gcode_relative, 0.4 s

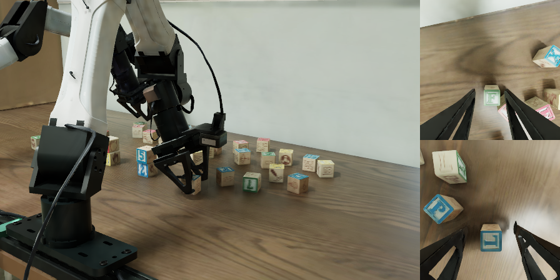R 329 -198 24, 10 -39 -92, -96 -26 1, 77. L 606 217 52, 40 -9 -91, -21 -98 1, 47. Camera -368 -766 341, 77 59 -25, 61 -79 1

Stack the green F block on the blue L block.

T1 G91 G1 X-0.8 Y10.0 Z4.1 A9.0 B2.2 C24.6 S77.8
T2 G91 G1 X-0.2 Y-0.4 Z-0.2 A0.0 B0.1 C-0.2 S46.5
